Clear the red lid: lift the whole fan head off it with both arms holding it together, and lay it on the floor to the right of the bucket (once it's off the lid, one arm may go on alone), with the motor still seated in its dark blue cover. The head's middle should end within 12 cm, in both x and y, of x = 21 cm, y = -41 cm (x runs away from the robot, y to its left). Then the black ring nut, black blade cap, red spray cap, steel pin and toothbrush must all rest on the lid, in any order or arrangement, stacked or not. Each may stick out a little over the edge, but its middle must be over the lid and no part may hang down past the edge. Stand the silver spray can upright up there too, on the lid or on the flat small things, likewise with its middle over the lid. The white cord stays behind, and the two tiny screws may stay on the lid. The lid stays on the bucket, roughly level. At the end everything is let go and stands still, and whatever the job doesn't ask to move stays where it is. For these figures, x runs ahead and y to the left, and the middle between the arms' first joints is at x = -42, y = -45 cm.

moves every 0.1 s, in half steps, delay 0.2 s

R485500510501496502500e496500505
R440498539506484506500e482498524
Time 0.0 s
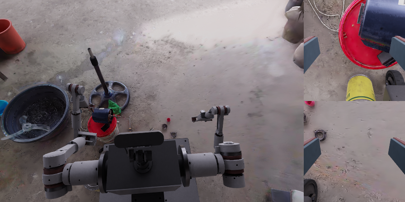C559 R586797388497597524600502504079e606783315 L381775399498600502600502507079e382764345

R382498565512466511500e467498538
R326490585515452516500e452494555
R280482587519442518500e442488572
R240472577524434522500e436480578
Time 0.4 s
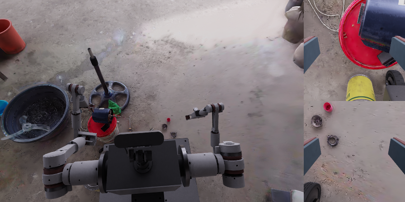C559 R564797399484595528596508528079e600782321 L381775399498600502600502507079e382764345

R214464553524430522500e429472585
R202458527523430521500e423462591
R214460501524434518500e424454588
R236466479523440516500e428450583
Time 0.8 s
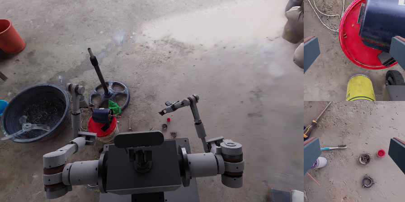C559 R504792411453584527566513574079e587777337 L381775399498600502600502507079e382764345

R266474467522446512500e430444576
R301486463520456509500e438442569
R341494468518466505500e446446557
R383500478517474503500e456452546
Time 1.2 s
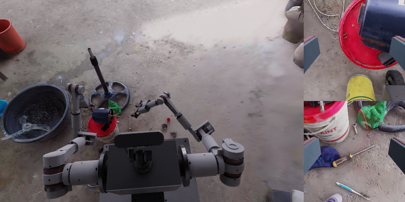C559 R452787404435574517529504596079e573768352 L381775399498600502600502507079e382764345

R417500487513482501500e469462532
R455498496507490500500e480476520
R481494500e491490508
R493492504
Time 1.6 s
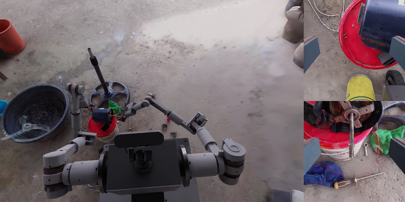C559 R434789400432572513514496599079e566761359 L381775399498600502600502507079e382764345

R496492505
R496492505
R496492505
R495492503
R497496502
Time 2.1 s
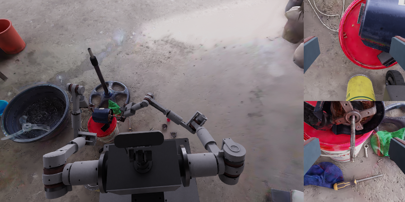C559 R434789400432572513514495599079e565760360 L381775399498600502600502507079e382764345

hold
L506504513503504498500e495502496
L520514545516514495500e485506488
L536520574527522490500e476512478
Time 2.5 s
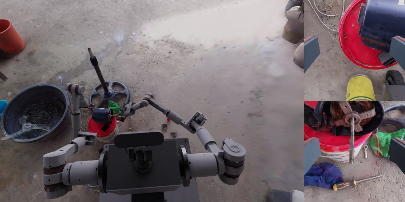C559 R433788400432572513514495599079e565759360 L382775400499600504600501506079e381764344

L548520581531526485500e469514475
L548514566526522485500e472512475
L532508539516514492500e480506484
L510504512506506498500e491502494
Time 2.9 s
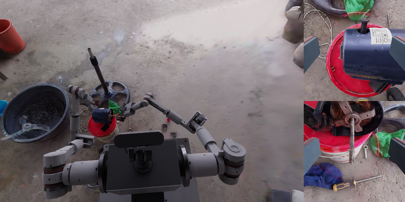C559 R433788400432572513514495599079e565759360 L392779417511596525599491488079e377766341

hold
hold
hold
hold
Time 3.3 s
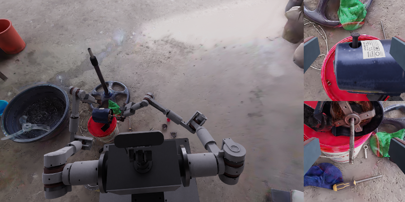C559 R433788400432572513514495599079e565759360 L394779418513595527598491485079e375767339

R491508501500500500476 L503510501500500500475
R481514500502500499476 L504522499499500498475
R480516499502500499483 L504528499497500499483
R479518497 L504528499
R480518499e475508483 L503526498
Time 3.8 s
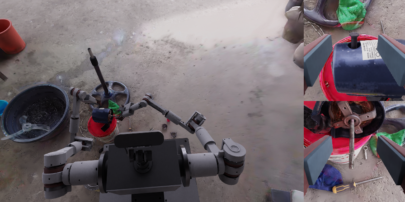C559 R430790400432572514514495599053e563760359 L394783419513595527598490485052e375768337

R481516500499500498491e475508483 L503526501500502500491
R480518499499502498491 L503528505500502500491
R482518502500500500493 L504528507500500500494
R482518502 L503526505e515510490
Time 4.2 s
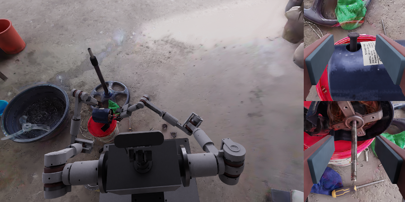C559 R426794401433573514515494599045e558760357 L395788419514595527598490484045e375770335

R487512502 L502518503e516508495
R490510499 L504514502
R491510501 L502512503
R496506501500500500460 L501508502500500500460
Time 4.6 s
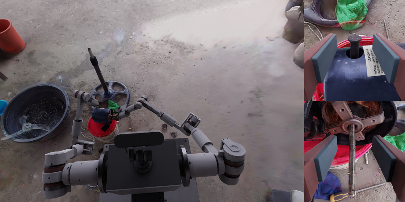C559 R423797402433573514515494599045e556760357 L396792420513595527598491484044e377771333

R499500498500500500460 L500502500500500500460
R500500500500500500469 L500500500500500500469
R500500500500500500489 L500500500500500500487
R500500500500500500494 L500500500500500500487
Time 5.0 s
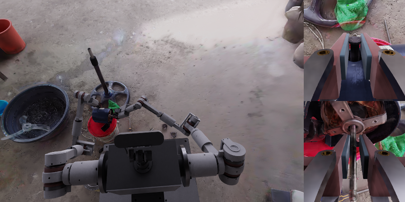C559 R422797401433573514514494599007e555760356 L395793420513596527598491484014e377772333

R500500500500500500494 L500500500500500500487
R500500500500500500494
R500494500 L500494500
R500488500 L500488500
R500476500 L500476500
R500466500 L500466500
R498464501 L499464503
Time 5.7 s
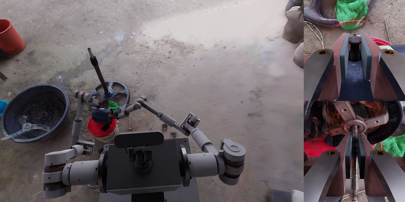C559 R423797400433573513513494599007e555759357 L396792419513596525598491484014e377771334

R498464501 L499464503
R498474501 L501472502
R499482503 L499480503e513494513
R500490500e494504494 L499490503e513498508
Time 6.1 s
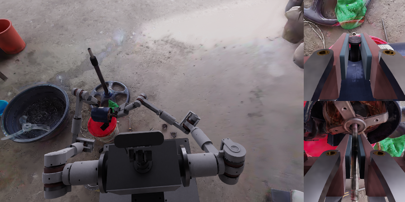C559 R423790401434573514513494599007e554757359 L396786420513596525598491484014e377769337

Re495506492 L502496503
hold
hold
hold
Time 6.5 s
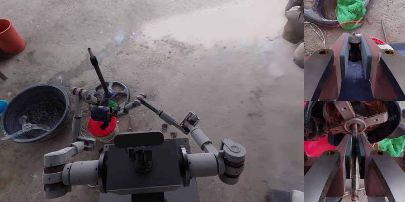C559 R423789401434574514513494599007e554757358 L396784420513596525598491484014e379768338

R510500508 L512500507
R519500514 L520500513
R521500515 L523498516
R523500516 L523498516
R523500516 L523500516
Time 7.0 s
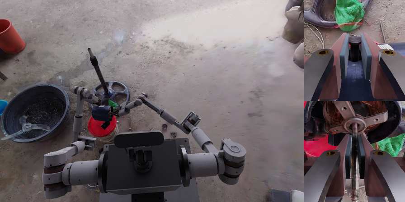C559 R426789403434574514514494599007e556758359 L399784422513596525598491484014e381768340

R523500516 L523500516
R524500518 L523500516
R523500516 L523500516
R523500516e510510493 L523498516
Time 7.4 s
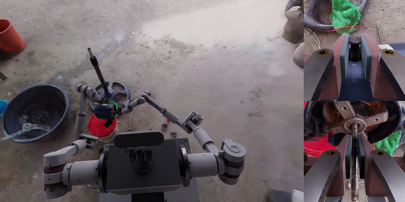C559 R431789407434574514514494599007e559758360 L404785425513596525598491484014e383766342

R523500516e509510492 L524498515
R521500515 L524500515
R523500516 L523500516
R523500516 L523500516
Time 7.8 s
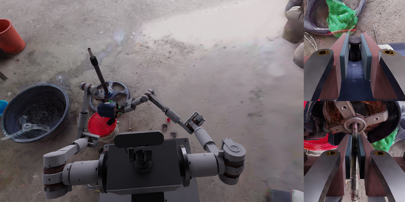C559 R436789410434574514514494599007e562759360 L408785429513596525598491484014e386765345

R523500516 L523498516
R523500516500502500494 L523498516
R523500516 L523498516
R521500515 L523500516
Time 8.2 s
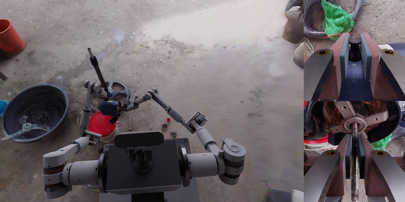C559 R441789413434574514514494599007e565759360 L413784432513596525598491483014e389763347

R523502516e506510491 L524502515
R524502515e505510490 L524502515
R520502513 L523502516
R521504515 L523502516
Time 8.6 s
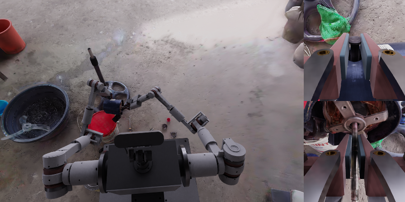C559 R446790417434574514514494599007e568760360 L418785436513596525598491483013e392762349

R524502515 L523502514
R524502515 L524502515500500500490
R521504515 L523502516
R520506513e503510491 L521506515
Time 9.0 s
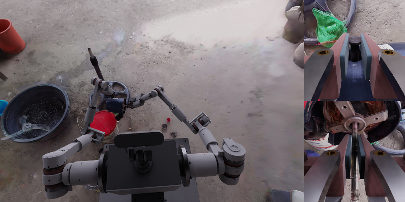C559 R451790420434574514515494599007e570761360 L423786439513596525598491483013e395760351

R520510513e504512488 L520510513
R519510511 L522510512
R522512512 L522510512
R520512513 L522510512e494490509
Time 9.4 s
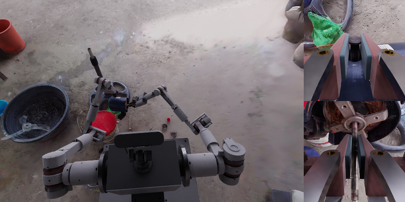C559 R455792423434574514515494599007e572762359 L428788442513596525598491483013e397759352

R519512511 L522512512e492490510
R522512512 L519512514
R522510512500502500494 L520510513
R518514510 L518512510499502498490
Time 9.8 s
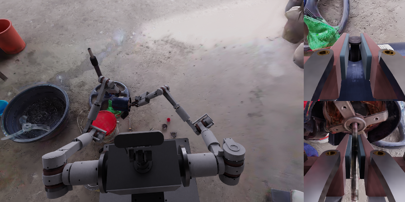C559 R460795425434574514515494599007e575763358 L432790444513596525598491483013e397758354

R516518506 L517518508
R516520506 L517520508
R517520508e503512486 L517518508e492496505
R517520508e503512486 L517520508e489494505
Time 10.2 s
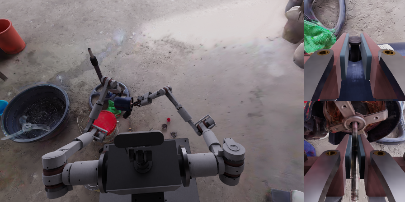C559 R464798427434574515516494599007e577764357 L436794447514596525598490482013e398757354

R514520507 L515520509
R516520506 L517520508
R516520506 L517518508
R516520506 L516520506
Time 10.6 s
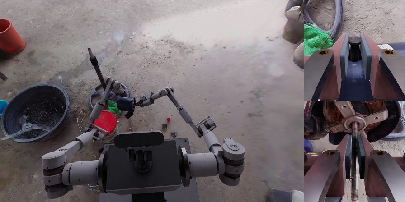C559 R467803429434574515516494599007e578766355 L440798448514596525598491482013e398756355

R515522505 L513522506e492496503
R512522504 L515522505e489496505
R512522504 L512522504
R512524504 L513522506
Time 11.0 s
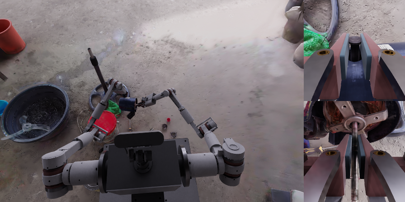C559 R471808430434574515516494599007e580767354 L443803450514596525598490482013e399756355

R514524503 L513524506
R515522505500502500494 L515524505
R514522503 L515522505
R511522502 L513522506e493494507
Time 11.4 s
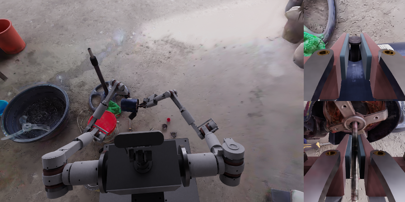C559 R474813431434574515516494598007e582768353 L446808451514596525598491481013e399756355

R512524504 L512524504e490492507
R512524504 L510522505501500502490
R511524502 L512524504
R514524503 L512524504
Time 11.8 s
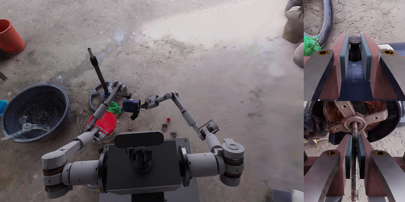C559 R476818432434574515517494598007e583769351 L449813452514596525598491481013e400755356

R513524501 L514524503
R511522502 L514524503e498492508
R512522504 L512522504e497490509
R512522504 L509522506
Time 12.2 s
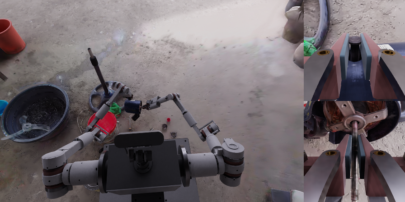C559 R480823433434574515517494598007e584770350 L452819453514596525598491481013e401755356

R509522503 L513524506
R511524502 L512524504
R511524502 L512524504
R511524502 L512524504e499488510
